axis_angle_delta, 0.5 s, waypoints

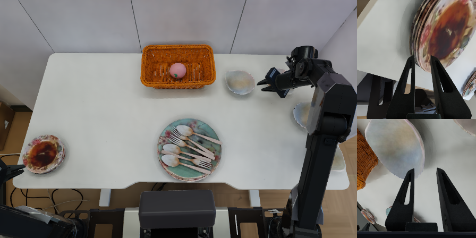R 506 -329 78, 34 45 -83, -48 -67 -56, 27. L 195 527 55, 47 -40 -78, 60 -51 62, 20. Camera 2 -2 856, 43 -1 -90, -1 -100 0

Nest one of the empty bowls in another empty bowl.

right position: 1.4 2.1 -3.6; rotation: -0.02 1.00 -0.06 0.5; gripper: 2.0
left position: -2.8 -1.1 5.7; rotation: -0.99 0.16 0.06 0.4; gripper: 5.9
